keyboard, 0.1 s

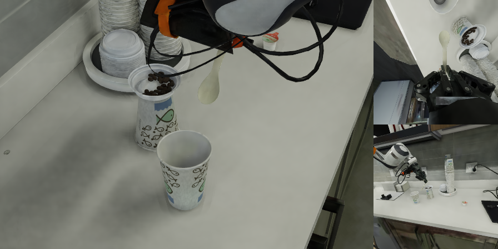R 61 509 798, 21 87 45, -89 -3 46, 11. Camera 751, 0 66 75, 100 1 0

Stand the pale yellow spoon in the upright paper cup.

> a9 s12 i2 q2 l1 x11
